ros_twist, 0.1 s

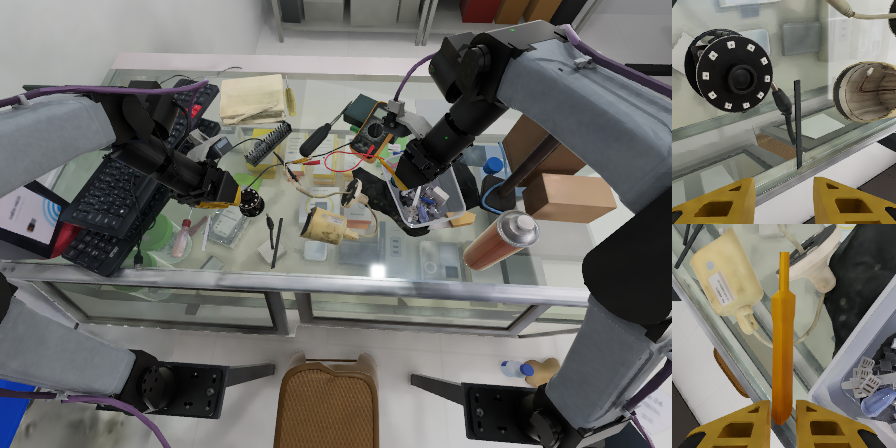R 357 -90 146, -16 45 -88, 69 -59 -43, 8. L 324 232 106, 0 -50 -87, -6 -87 50, 25. Camera 67 4 585, 42 4 -91, 6 -100 -2

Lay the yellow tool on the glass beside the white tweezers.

right_twist: {linear: {x: -0.014, y: 0.074, z: 0.059}, angular: {x: 0.63, y: 0.20, z: -0.31}}
right_gripper: {position: 0.003}
left_twist: {linear: {x: 0.026, y: -0.083, z: 0.076}, angular: {x: -0.58, y: -0.10, z: -0.05}}
left_gripper: {position: 0.026}
